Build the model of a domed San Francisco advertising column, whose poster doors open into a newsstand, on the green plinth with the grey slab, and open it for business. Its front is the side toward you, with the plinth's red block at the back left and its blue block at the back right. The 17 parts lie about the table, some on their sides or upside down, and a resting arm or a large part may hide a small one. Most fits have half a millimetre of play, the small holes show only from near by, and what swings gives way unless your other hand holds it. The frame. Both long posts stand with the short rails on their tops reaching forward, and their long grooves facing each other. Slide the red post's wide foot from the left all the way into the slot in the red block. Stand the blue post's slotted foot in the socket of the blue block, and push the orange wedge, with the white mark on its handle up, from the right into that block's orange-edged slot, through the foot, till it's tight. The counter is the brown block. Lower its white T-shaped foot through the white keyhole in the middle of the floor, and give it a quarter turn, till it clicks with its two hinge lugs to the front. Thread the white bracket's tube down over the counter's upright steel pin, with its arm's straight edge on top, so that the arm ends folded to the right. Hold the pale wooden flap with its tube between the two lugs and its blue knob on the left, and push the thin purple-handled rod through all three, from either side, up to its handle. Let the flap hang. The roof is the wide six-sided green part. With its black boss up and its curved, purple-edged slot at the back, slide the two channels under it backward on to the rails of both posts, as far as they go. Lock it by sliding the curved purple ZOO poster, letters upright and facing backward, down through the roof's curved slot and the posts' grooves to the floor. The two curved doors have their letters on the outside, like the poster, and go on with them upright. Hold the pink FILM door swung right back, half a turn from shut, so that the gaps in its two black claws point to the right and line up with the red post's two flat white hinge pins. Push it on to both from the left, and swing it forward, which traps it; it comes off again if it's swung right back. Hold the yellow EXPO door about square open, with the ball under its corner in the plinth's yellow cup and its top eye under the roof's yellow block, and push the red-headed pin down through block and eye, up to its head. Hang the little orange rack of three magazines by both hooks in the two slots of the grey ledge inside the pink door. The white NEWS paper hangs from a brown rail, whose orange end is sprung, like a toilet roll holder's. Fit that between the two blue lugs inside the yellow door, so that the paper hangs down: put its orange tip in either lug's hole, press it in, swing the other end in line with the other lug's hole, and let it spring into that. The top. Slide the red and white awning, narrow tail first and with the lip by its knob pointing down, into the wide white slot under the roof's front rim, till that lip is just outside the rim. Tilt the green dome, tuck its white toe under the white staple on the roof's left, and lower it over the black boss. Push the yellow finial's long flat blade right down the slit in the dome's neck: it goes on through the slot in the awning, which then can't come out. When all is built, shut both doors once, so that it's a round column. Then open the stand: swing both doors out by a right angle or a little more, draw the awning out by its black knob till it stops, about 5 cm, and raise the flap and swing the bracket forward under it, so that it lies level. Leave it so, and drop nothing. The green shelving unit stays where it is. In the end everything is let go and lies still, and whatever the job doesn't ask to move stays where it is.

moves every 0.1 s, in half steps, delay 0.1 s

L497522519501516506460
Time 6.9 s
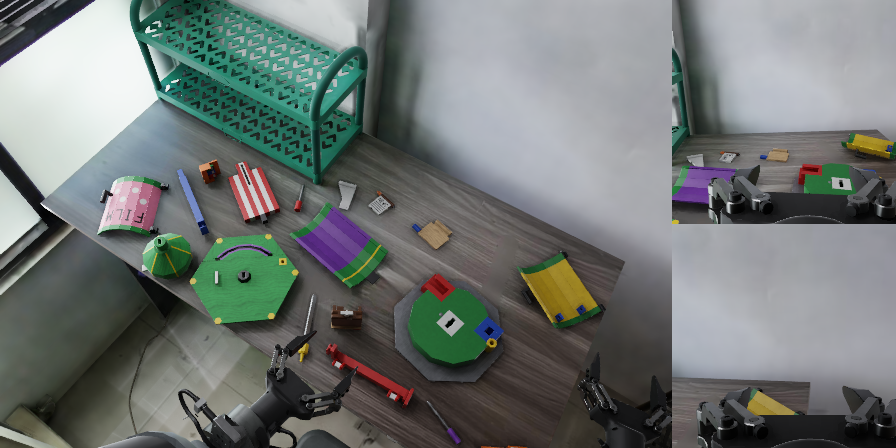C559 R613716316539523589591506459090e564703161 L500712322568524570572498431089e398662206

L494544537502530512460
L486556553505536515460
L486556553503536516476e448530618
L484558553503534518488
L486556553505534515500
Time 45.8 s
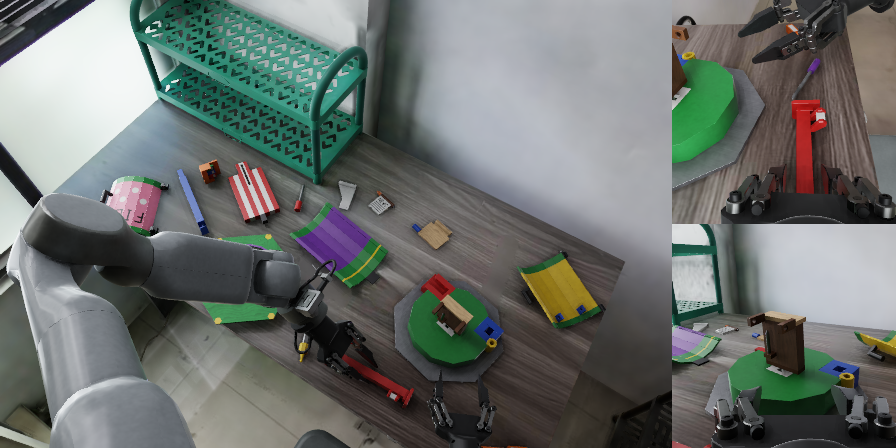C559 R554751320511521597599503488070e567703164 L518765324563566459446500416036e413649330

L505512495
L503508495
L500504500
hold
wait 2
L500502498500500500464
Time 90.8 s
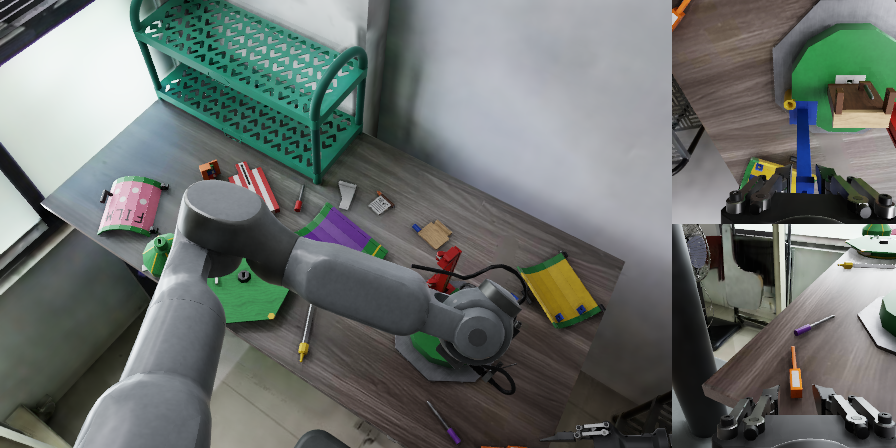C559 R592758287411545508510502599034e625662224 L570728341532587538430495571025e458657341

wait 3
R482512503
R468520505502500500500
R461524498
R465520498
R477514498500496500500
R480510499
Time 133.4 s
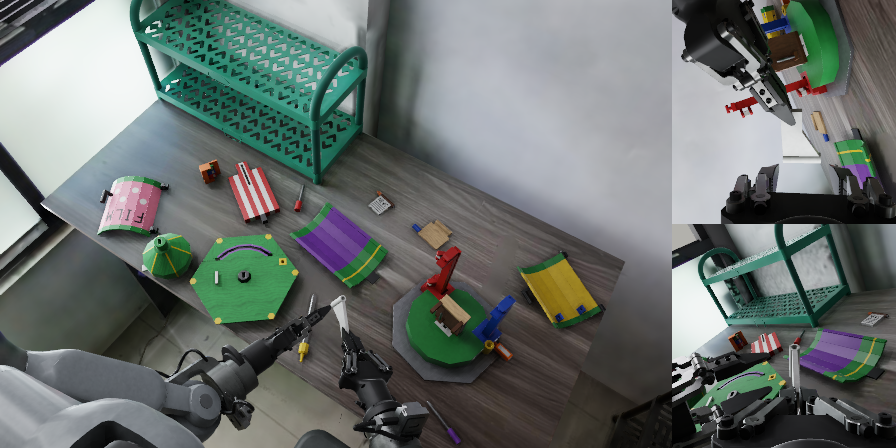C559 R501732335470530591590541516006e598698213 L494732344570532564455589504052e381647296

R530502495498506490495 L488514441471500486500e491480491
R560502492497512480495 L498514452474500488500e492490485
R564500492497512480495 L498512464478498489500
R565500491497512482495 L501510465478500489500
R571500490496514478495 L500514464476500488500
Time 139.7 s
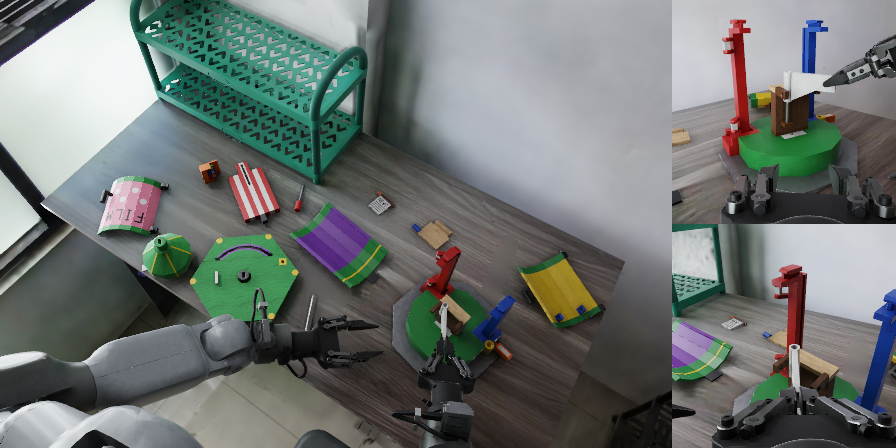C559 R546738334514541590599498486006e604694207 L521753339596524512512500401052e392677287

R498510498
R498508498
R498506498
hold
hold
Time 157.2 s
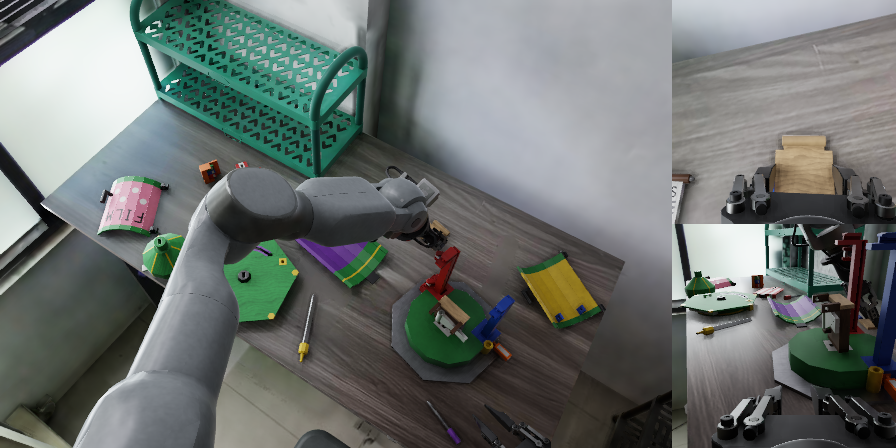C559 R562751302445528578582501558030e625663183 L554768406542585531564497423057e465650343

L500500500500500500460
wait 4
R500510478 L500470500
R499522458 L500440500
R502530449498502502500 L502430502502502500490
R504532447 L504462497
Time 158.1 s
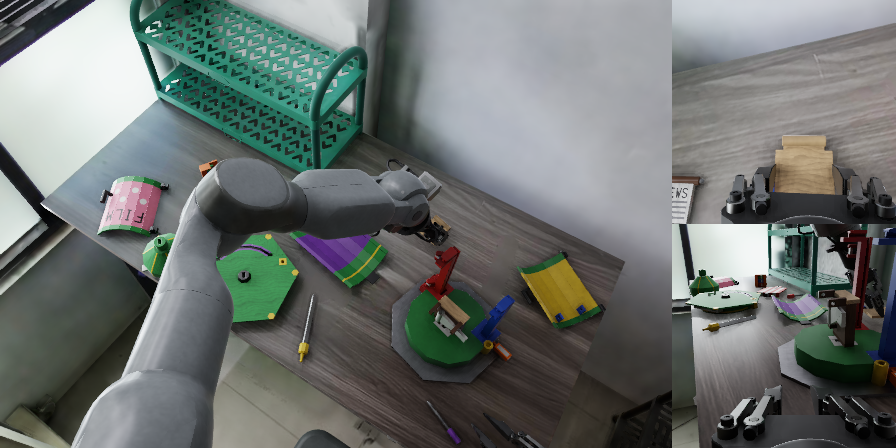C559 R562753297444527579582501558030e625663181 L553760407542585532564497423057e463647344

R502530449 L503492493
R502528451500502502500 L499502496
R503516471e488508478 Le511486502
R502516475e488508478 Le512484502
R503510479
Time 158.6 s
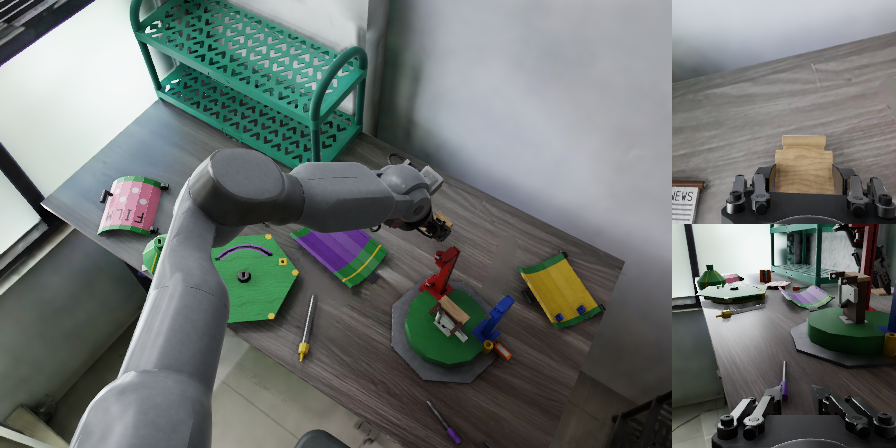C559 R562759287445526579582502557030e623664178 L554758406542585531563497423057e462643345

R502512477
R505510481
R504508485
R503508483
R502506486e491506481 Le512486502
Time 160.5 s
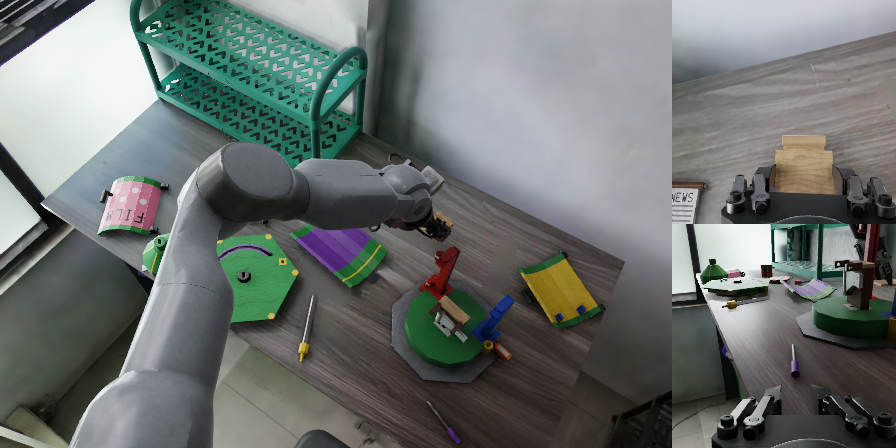C559 R561763282446526580583502556030e620667173 L554757406542585532563498422057e464640345

R478506538502502502500
R484506525e484526501
R487506518e483524497
R488508516
R488508514
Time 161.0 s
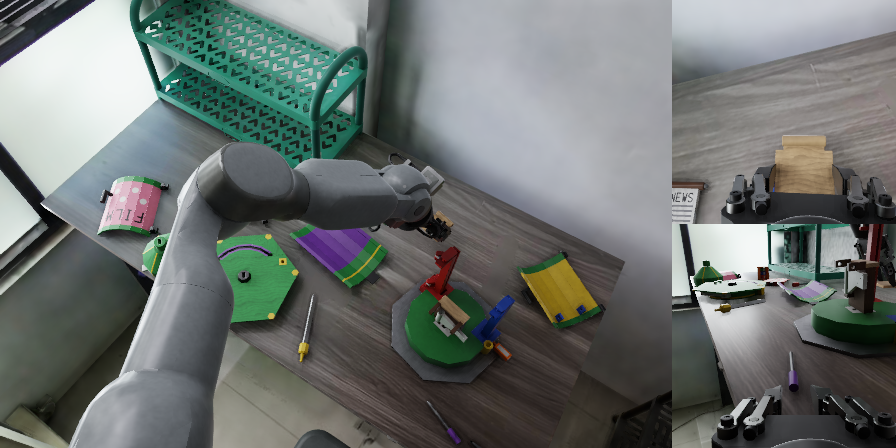C559 R557765289446525581584502555030e617673175 L554757406542585532563498422057e464640345

R488506514
R490506514
R490504516
R492504513e488516498
R495502509e489512496
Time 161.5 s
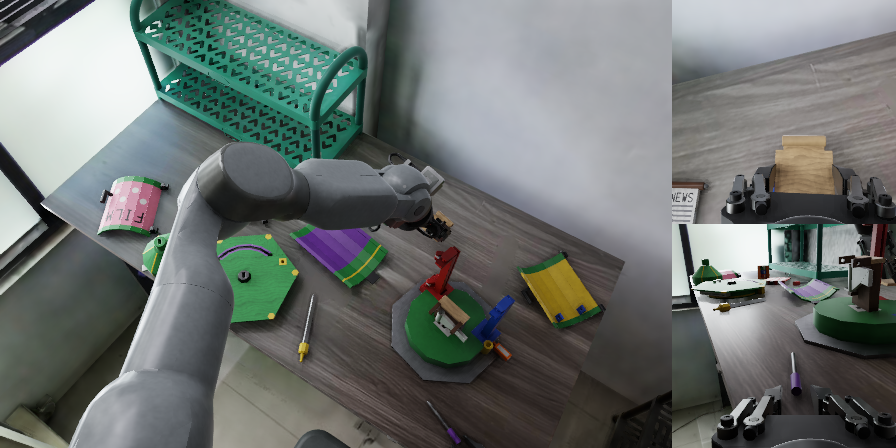C559 R554766292446525580583502555030e616676177 L554757406542585532563498422057e464640345

R496502503
R498504500
hold
hold
R498500500500500500470
R498500500500500500470
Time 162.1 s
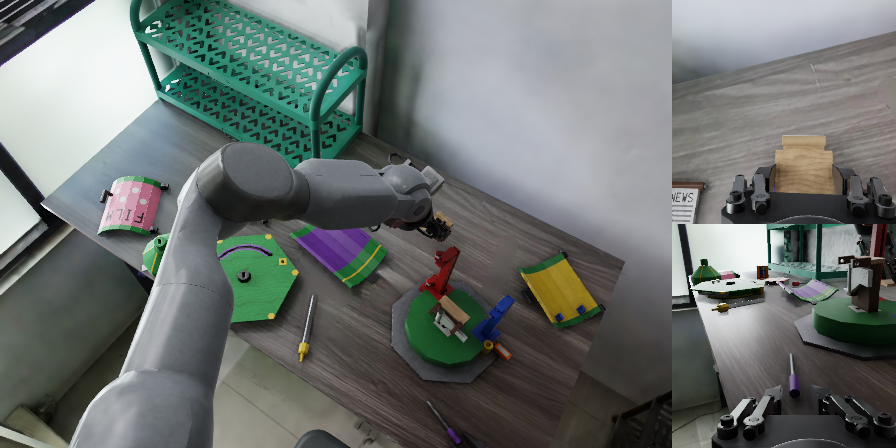C559 R554766293446525581583503555019e615677176 L554757406542585532563498422057e464640345

R498500500500500500481
R498500500500500500491
R498500500500500500491
R498500500500500500491
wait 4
R501460506502500498491 L497458482503500495490
R504418510503500495491 L494416464509498491490
R515424520511496490491 L498406460508500489490
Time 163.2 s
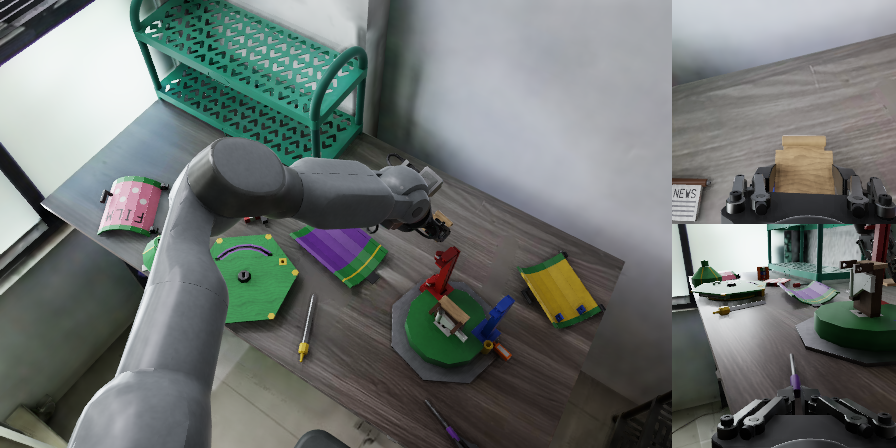C559 R553762293446525581584502555009e616675176 L552753405543584534564499423057e460637345

R527456528516494485491 L506422452505504491490
R530474534518494483491 L501432457505502493490
R522486523511498490491 L502456477503500493490e463490496
R518484525511498490491e494510499 L502456477503502493490e463494496
R519482529514496486491e492512501 L496446472507500493490
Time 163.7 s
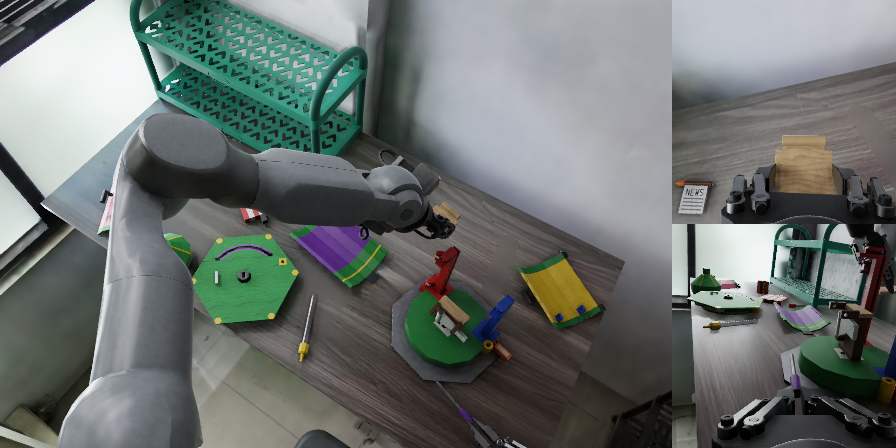C559 R558753299445522581580485558009e618672176 L552735397549578538563498423057e445628345

R526478536518496485491 L497432468507500493490
R526478534518494485491 L502430465507502493490
R528476538518494483491 L501428467507502491490
R529474540516496483491 L499432466507502491490
R526476538516496485491 L498434460510500488490e449502484
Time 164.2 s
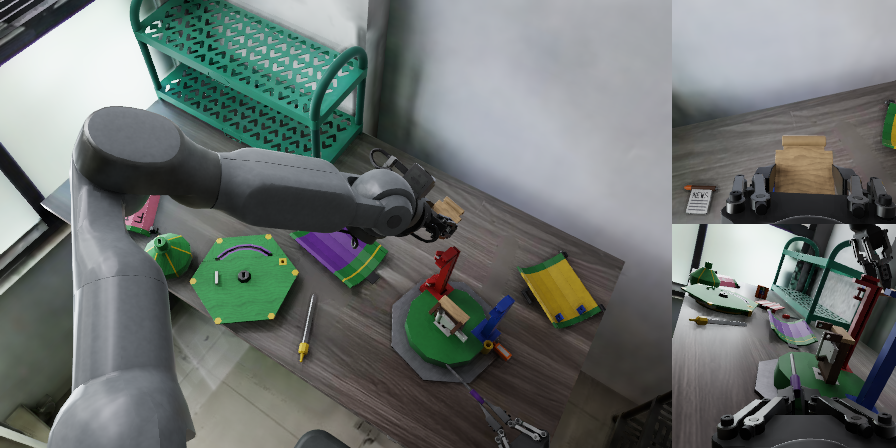C559 R563748307444518581574467559009e617674178 L550720390553573543564499423057e435624343

R526476536518494485491 L498438452512500486490e446512482
R526476538518494483491e492516513 L495446444510502486490
R518484525511498490491e493514505 L498468462505502493490
R508486525509500494491 L497480456510500488490
R501492528509496492491 L493478444519500479490
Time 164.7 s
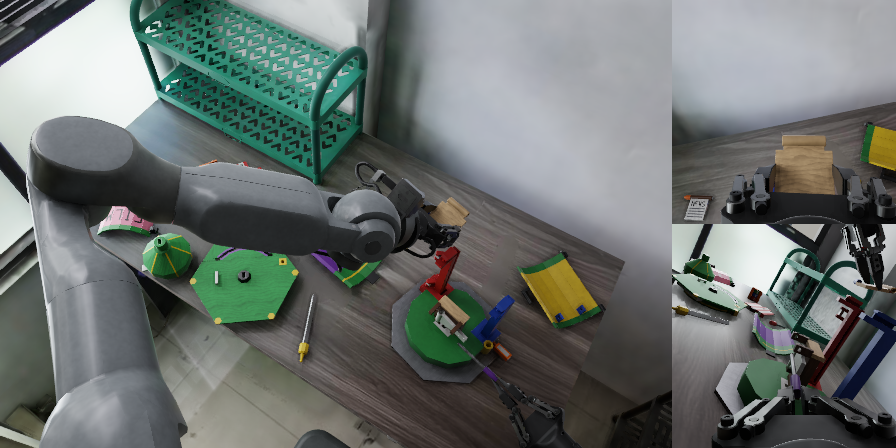C559 R568744315443515581567451556009e617676181 L549706381560562550564499423057e424625340

R501488530509498492491 L489498433514502484490
R503490520505500495491 L489512431512502484490
R501498504 L491512431517500479490e482548489
L484524436512500486490e486548490
L489538443508500489490
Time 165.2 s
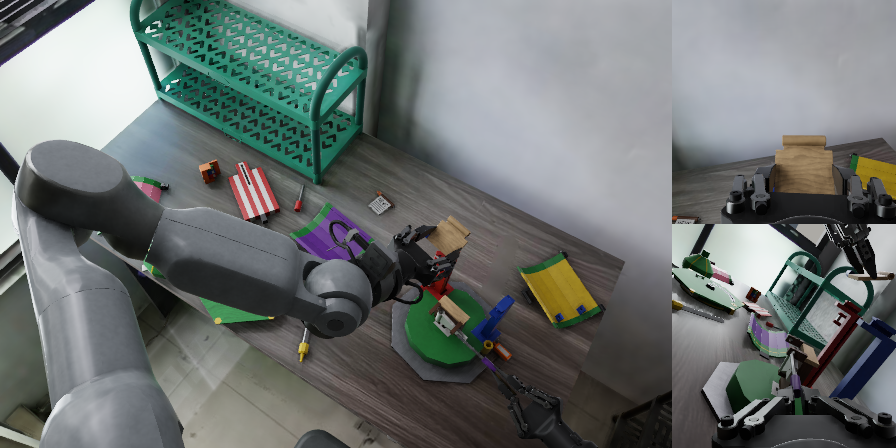C559 R568743318442514581564446555009e616678183 L547706364570541558564500423057e420634337

L492544451512500486490
L488564439510500488490
L488568449509500491490
L491574457507500493490
L490574465507498495490e521570491
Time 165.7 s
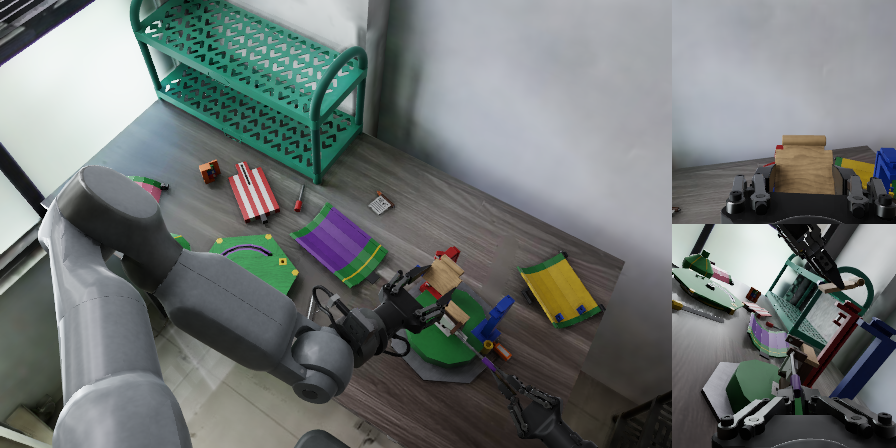C559 R568743318443514581564446555009e616678183 L545716354574526562564500423057e423645337

Re493508495 L492550477e506550489
Re493508495 L491548481503500495490
L496550476509500491490
R496502499 L490572465507500495490
L491568469505500495490e505572469
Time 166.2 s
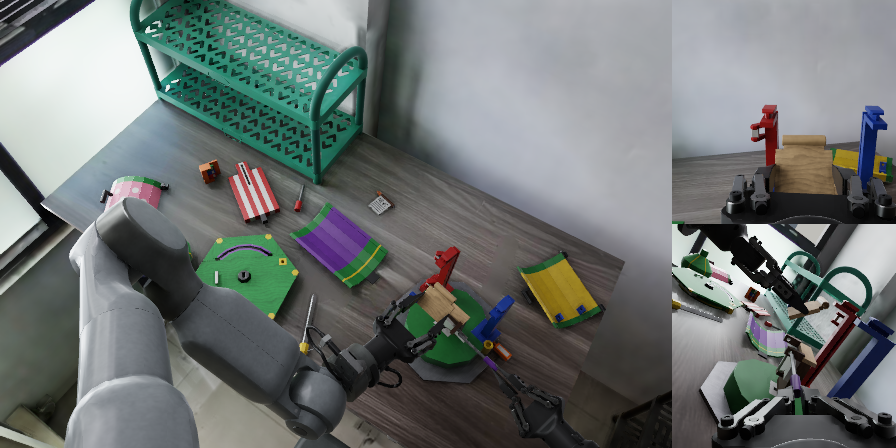C559 R569742319443514581564446554009e615679182 L544731345575517564564501423057e428660334

L492556477505498495490e492566463
L491548483503498495490
L495536485504498497490
L495524493e490532475
L501518494502500498490e483532472
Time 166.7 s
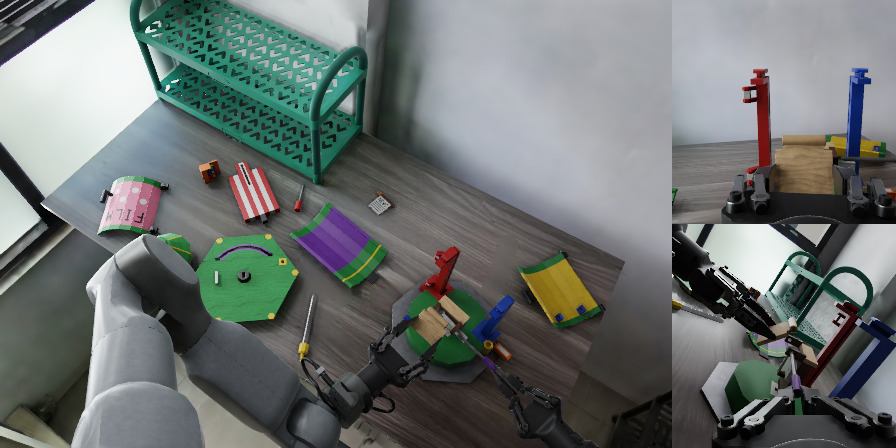C559 R568742319443514581564446555009e615679182 L543740341576512564565501424057e429671329

L500518500
L500520500504498497490
L504514497
L502518498e488524476
Re491508495 L502516500502500500490e483526472
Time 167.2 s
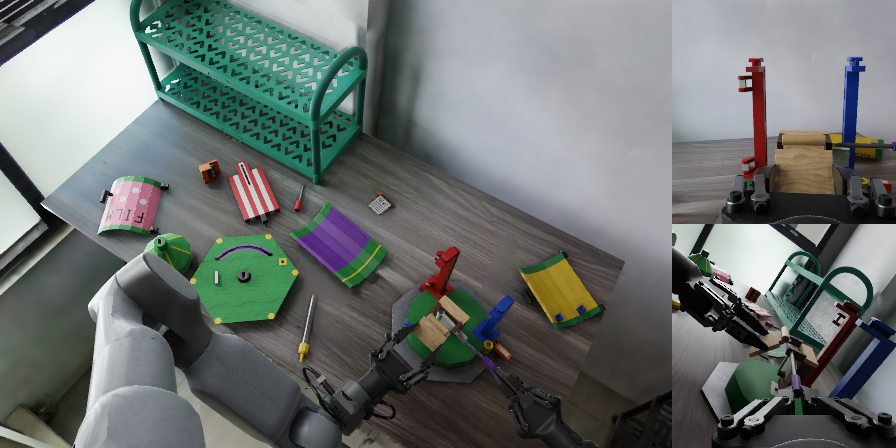C559 R568742319443514581564446555009e615679182 L544744339576509564565501424057e429677324

Re491508495 L498516500
L498510502
hold
hold
hold
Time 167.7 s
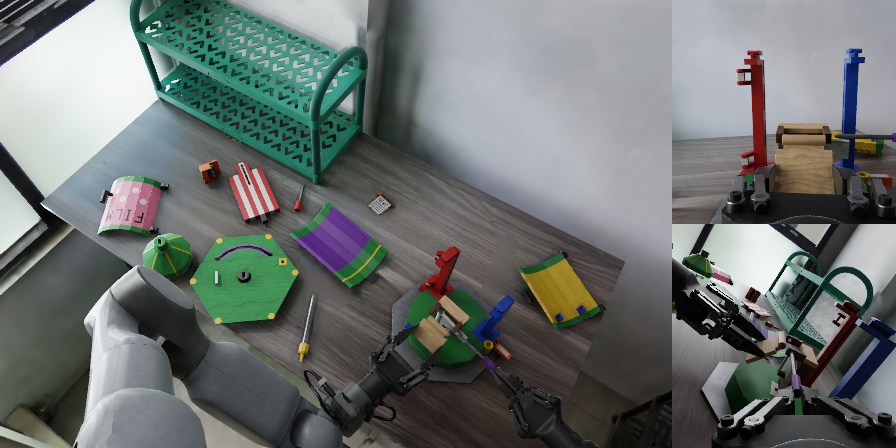C559 R568742319443514581564446555009e614680182 L543746340575509565565502424057e427680321

R498500502498498500491 L502502500502502498490
R496500503
R499498504 L500504502
hold
Le493504493
Le493502493
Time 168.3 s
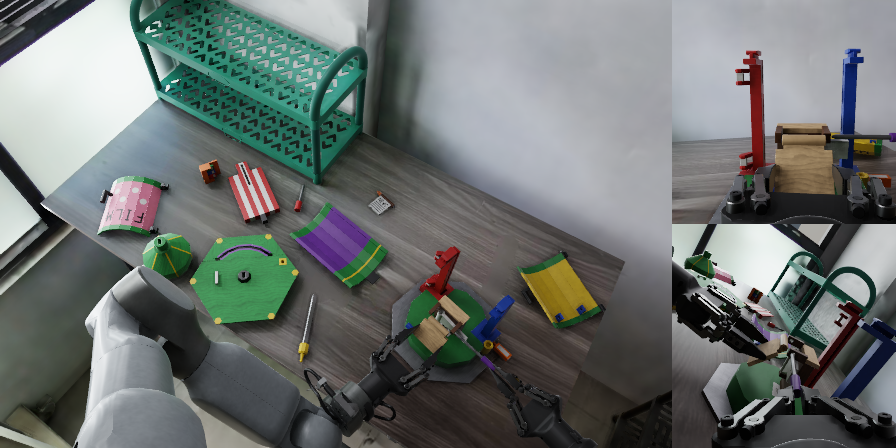C559 R568742319442514580564447556009e614680182 L544747339576508564564501423057e427680321

hold
L496500503
L496500503
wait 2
R499500504
R497500507
R495498507
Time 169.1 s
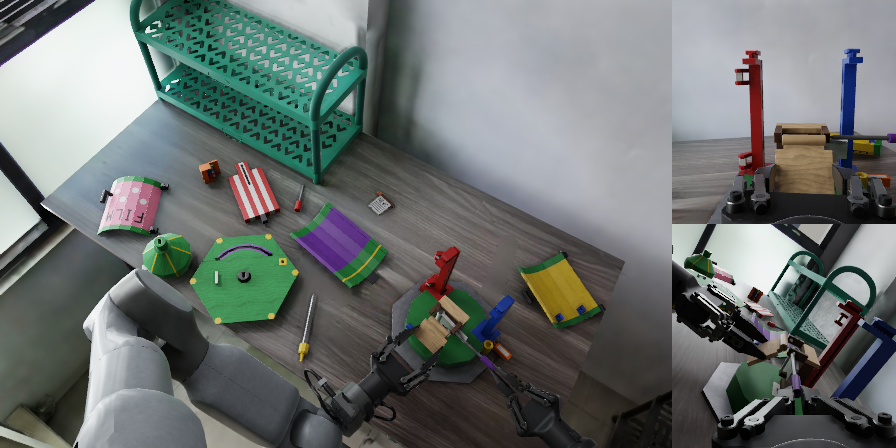C559 R568743319442514580564447556009e614680182 L544747340576508564564501423057e427681320

R495498505
R494500503
R496500501
hold
hold
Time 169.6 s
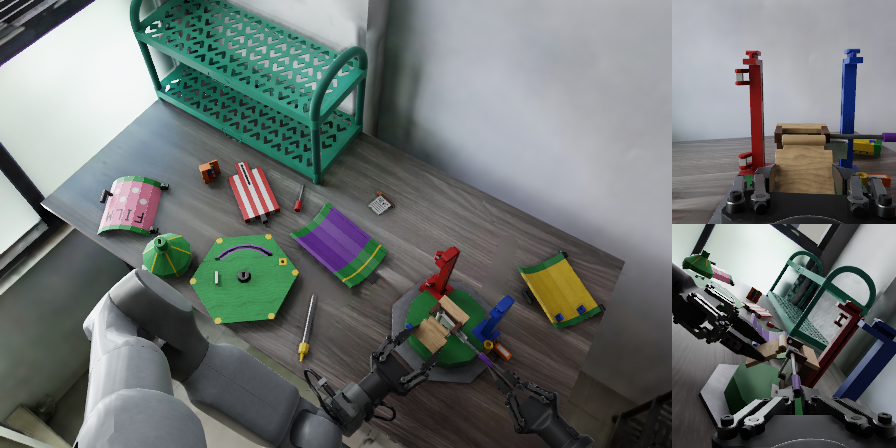C559 R567743320442514580564447556009e614681183 L544747340576508564564502424057e426681320

hold
L498502500
L498502502
hold
Le493502493
Le493502493
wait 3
L503500504500502498490
L505500505
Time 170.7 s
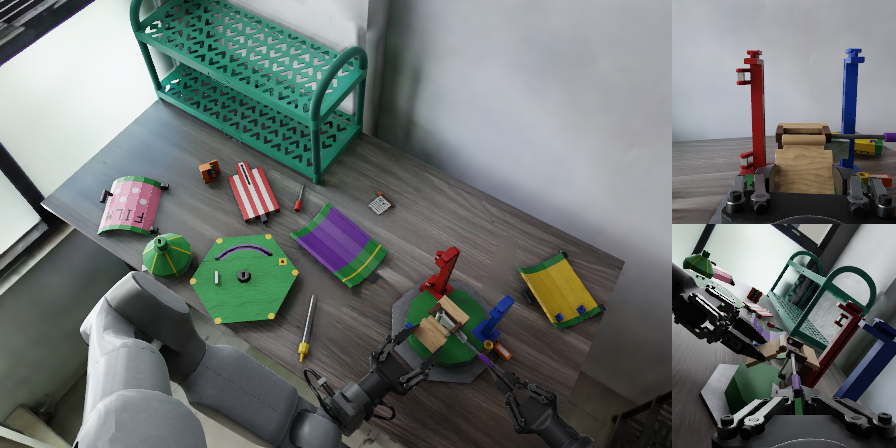C559 R567743320442514580564447556009e614681183 L544747340577507564564501423057e426681319

L506500509
L510496511
L512494510e492510487
L514496510e489512484
L505500505
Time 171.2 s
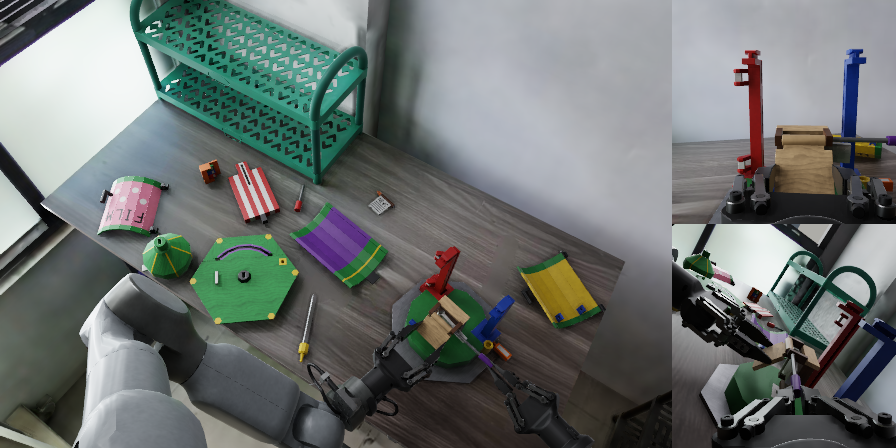C559 R567743320442514580564447556009e614681183 L546747342577507564564501423057e425682319

hold
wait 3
R495500505
R491500509
R491500509
R491500509
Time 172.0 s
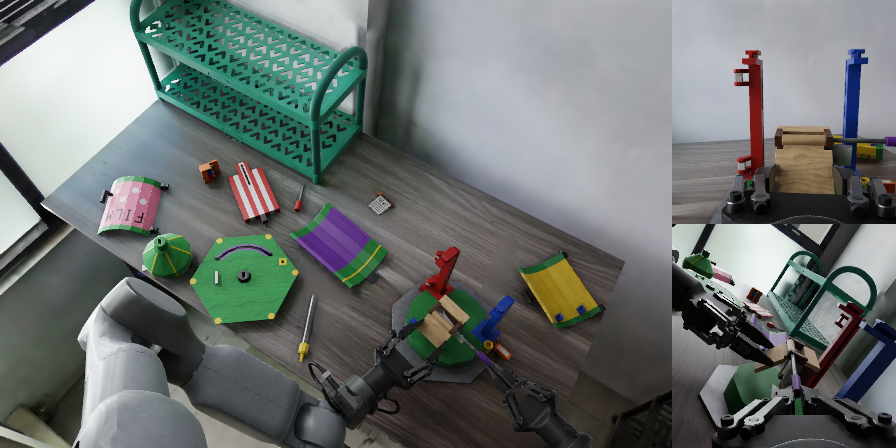C559 R566742321442514580564447556009e614681184 L546747342577507564564501423057e425682317

R490500512
R492500511
R492500511
R492500511
R493500509
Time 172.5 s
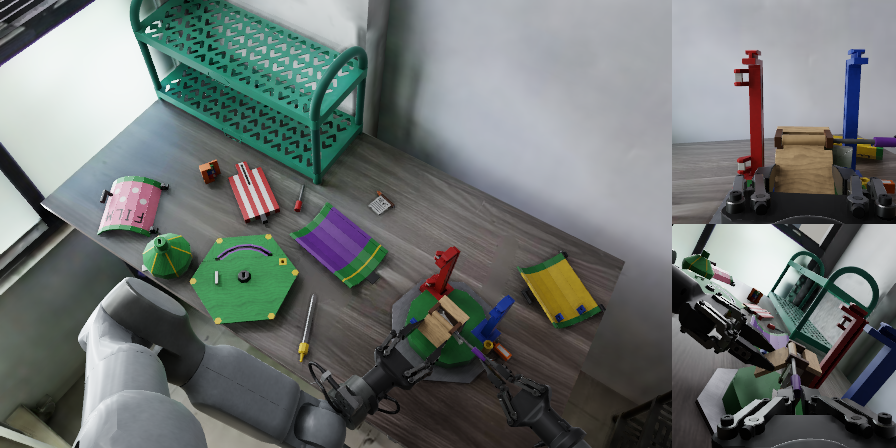C559 R564743323442514580564447556009e613683185 L546747342577507564564501423057e425682317

R494500511
R492500511
R492500511
R497500507
R499500504
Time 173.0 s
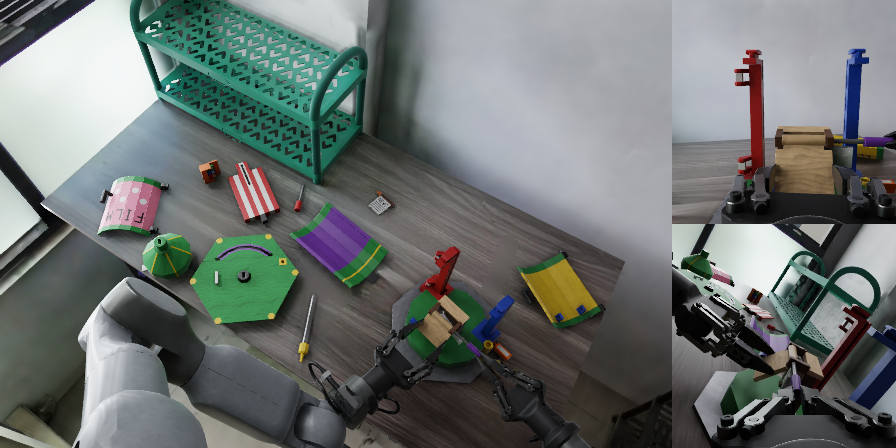C559 R562743325442514580563447556009e613684186 L546747342577507564564501423057e425682317

hold
hold
hold
L500500498500500500509
hold
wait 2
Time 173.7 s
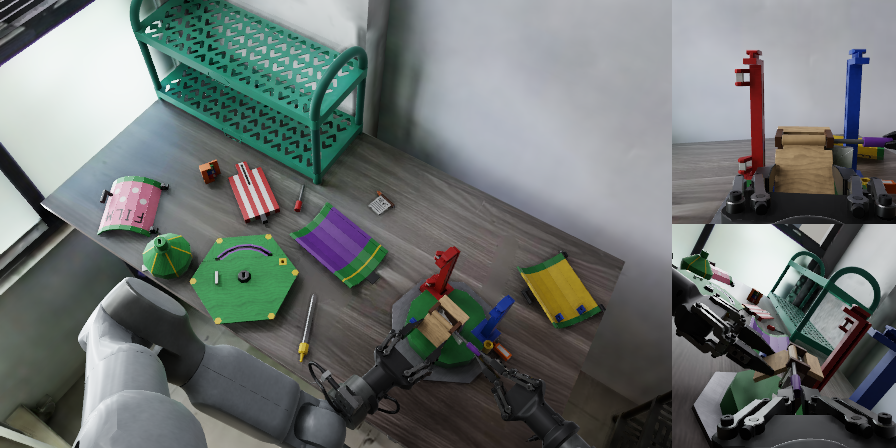C559 R562743325442514580564447556009e612684187 L546747343576507564564501423058e425682317

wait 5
R497498505
R493498509
R493498509
R491498509
R492498511
R491500509
R491500509
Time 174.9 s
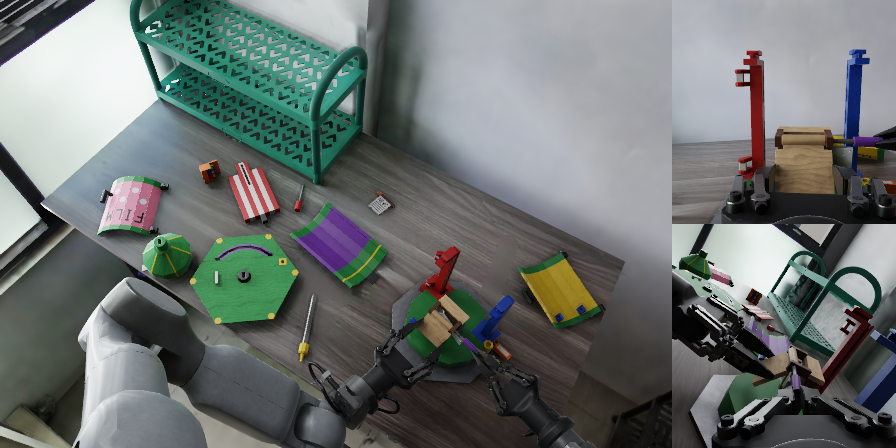C559 R560742327442514580564447556009e612685188 L546746342576507564564501423058e425682317

R490500512
R491500509
R491498509
R491498509
R493500509
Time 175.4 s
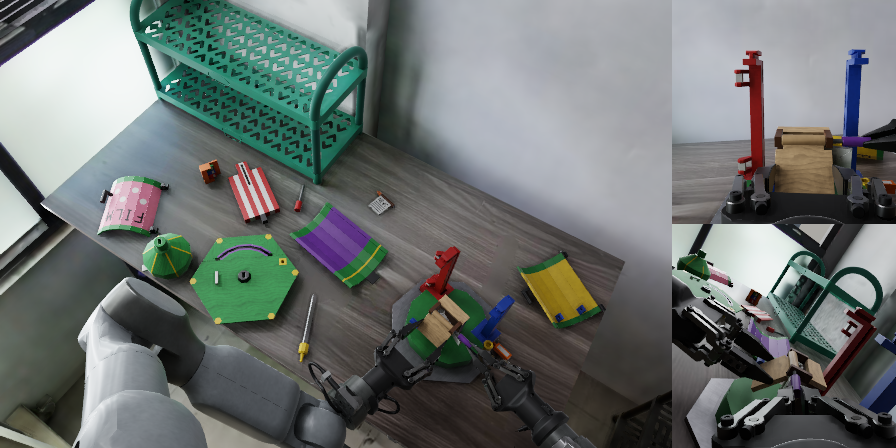C559 R558742329442514580564447556009e611686190 L546746342576507564564501423058e425682317

R491500509
R500500500
R500500500
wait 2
R498500502
R495500505
R493500507
R500500500
hold
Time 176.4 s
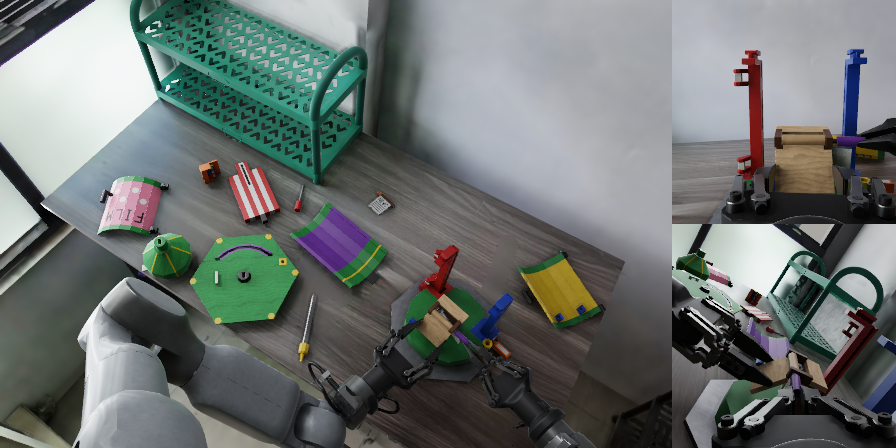C559 R557743331442514580564447556009e611687191 L546747343576507564564501423058e425682317

hold
hold
R497500505
R491500508
R489500508
R493500505
R496500503
R496500503
R496500503
R500500500
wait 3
R500500500500500500514 L502500500500500500514
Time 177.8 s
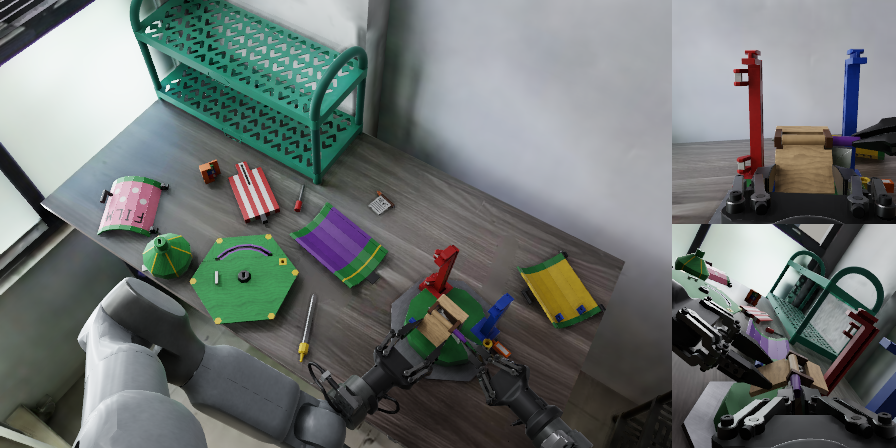C559 R556743331442514580564447556009e610687191 L546747343576507564564501423058e425682317

R500500500500500500511 L502500500500500500511
R500500500500500500509 L500500502500500500507
L497498507
L497498509
L497498509
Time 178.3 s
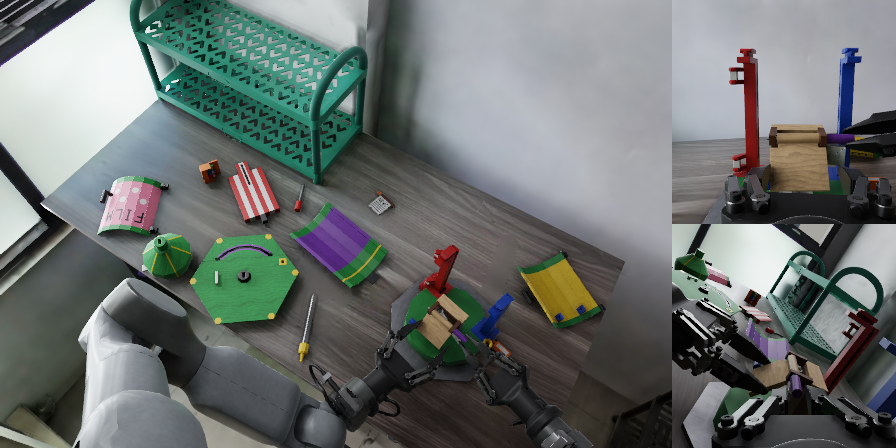C559 R556742332442514580564447556019e610687191 L546747341577508563564501423068e425683317

L497498509
L497498509
L497498509
L497498509
L497498507
L497498507
L499498506
L499498506
L499498506
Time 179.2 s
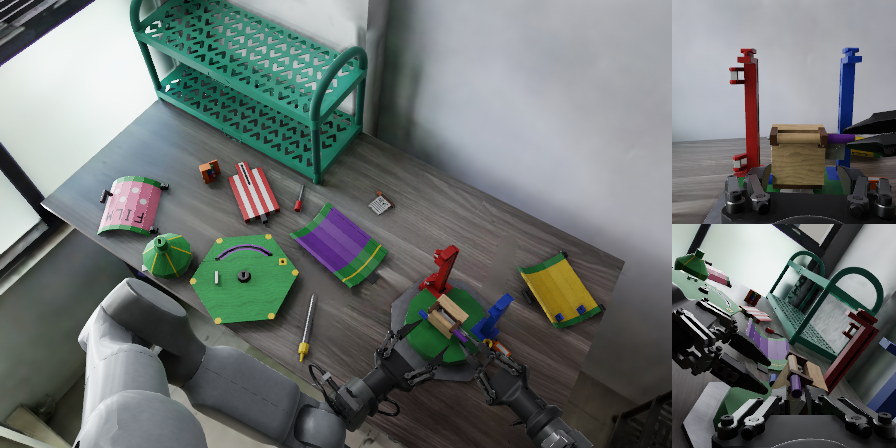C559 R556742332442514580564447556019e610687191 L546747341577508563564501423068e425683317

L499498506
L499498506
L499498504
hold
hold
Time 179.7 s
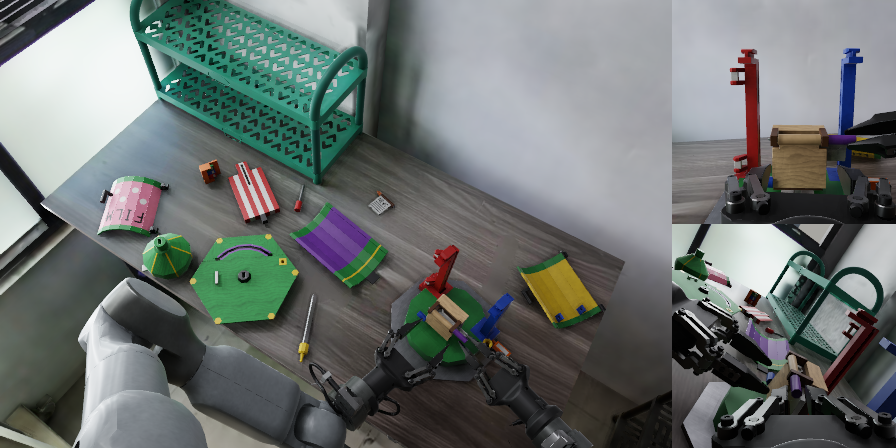C559 R556742332442514580564447556019e610687191 L546747342577507564564501423068e425682317

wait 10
R512496484
R523492468
R536490450
R543488440
R528494461 L478496479e472504478
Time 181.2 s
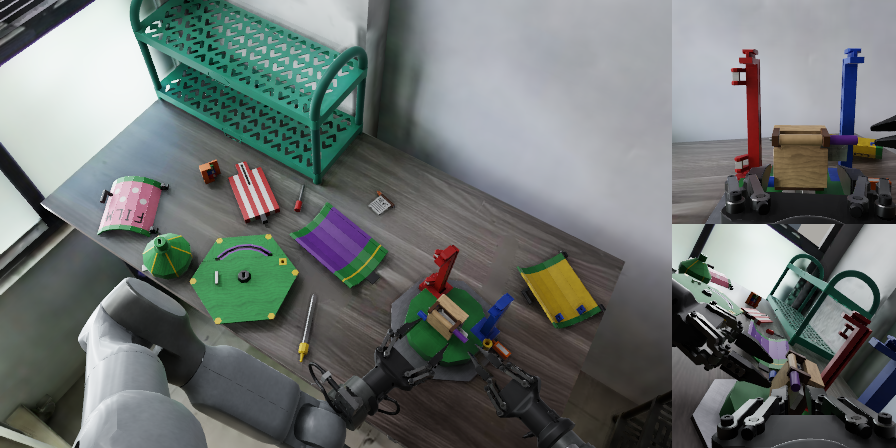C559 R561741325442514580564447556019e612684187 L546747342577507564564501423068e424682317

R512500486 L455494461e452502469
L433504462498500502478
L430502481498500500477
L438502494498500500484
L440506504e450478480
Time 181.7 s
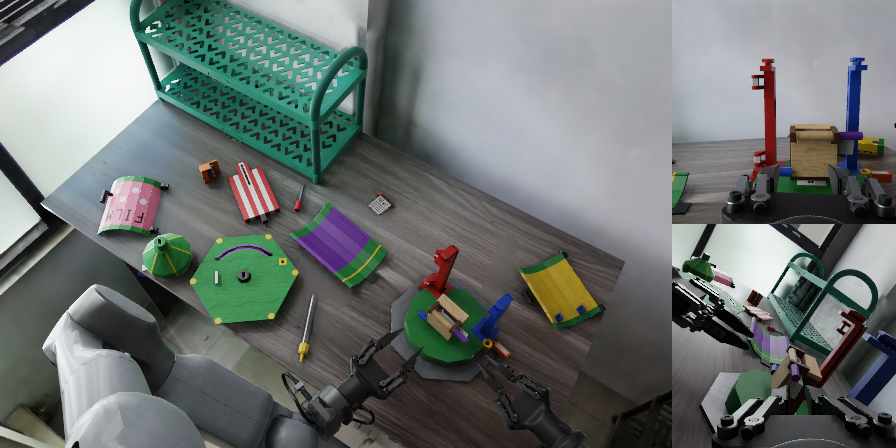C559 R563740321442514580564447556019e614681183 L532745338576507564564501423047e413678313

L436504516e448474478
L428506528
L431506527
L431508527
L429510526e460470480
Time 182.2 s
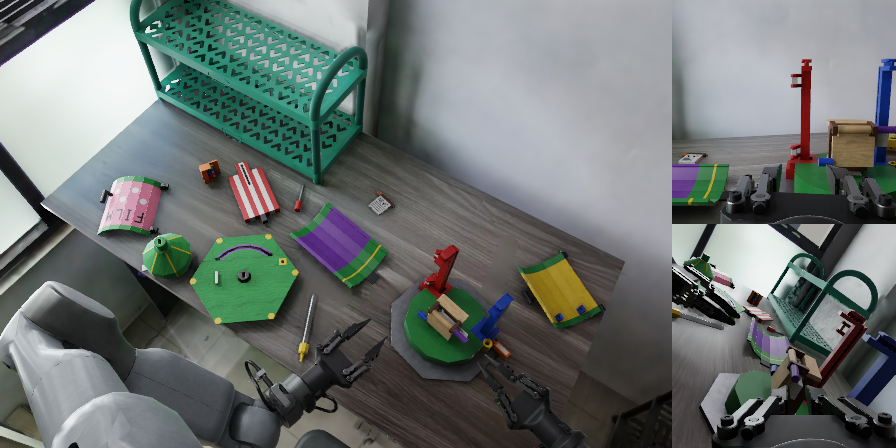C559 R563740321442514580564447556019e614681183 L517745343577507564564501423046e403671310

L429510526e460472476
Re493508495 L428508528
Re493508495 L430506530
L426508530
L422506533
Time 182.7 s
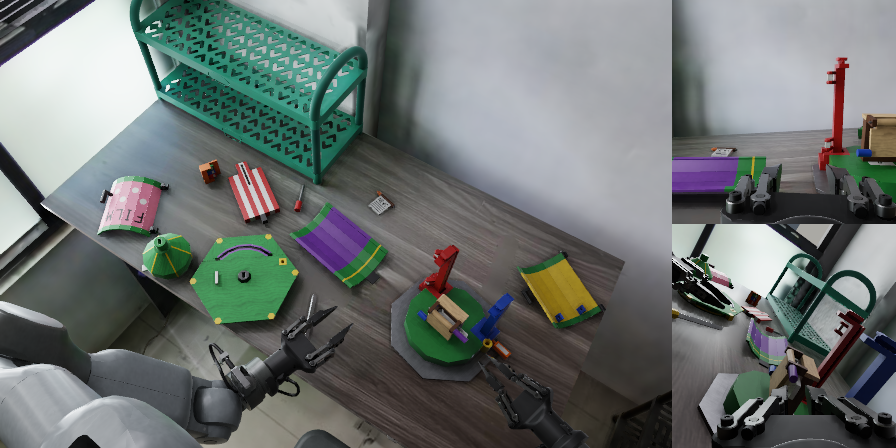C559 R564740322442514580564447555019e613682182 L501746350578507563563501422046e392666300

L422506533
L424506532
L422506533e474500429
L422508533501500504500
L424508531497504509500
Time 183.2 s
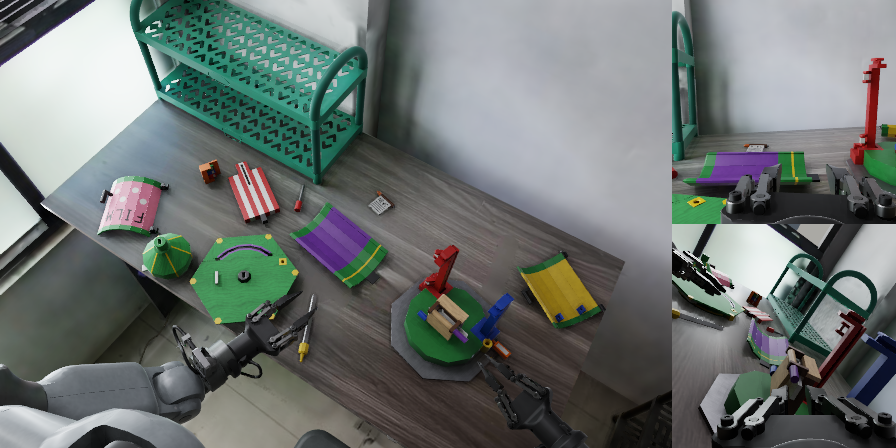C559 R563740321442514580564447556019e613682182 L482746358578508562562501422046e382663283

L424506532494510513500e480458503
L431506527494512515500e483456509
L431508527493516521500
L433510523490522526500
L437504526490524528500e494438535
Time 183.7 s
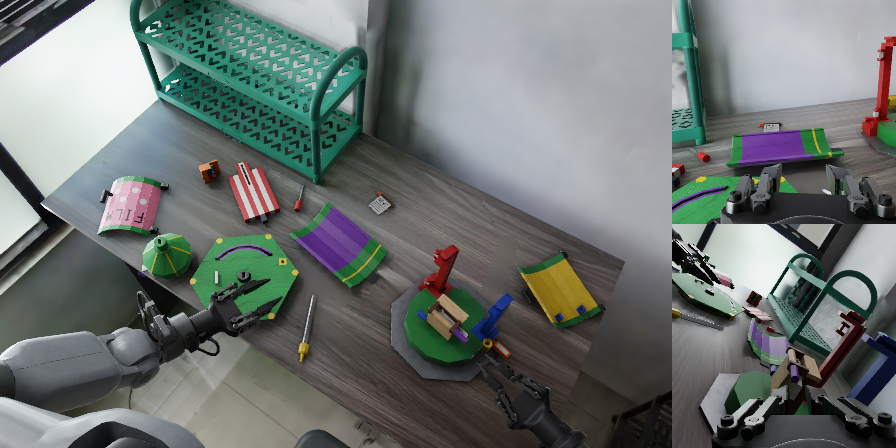C559 R563740321442514580564447556019e613682182 L466747366583523550551504414046e379652286

L444508519488524526500e496452523
L445506521490522526500
L445504525490522526500
L448506518488524526500e509464533
L446508519490524528500e507478521
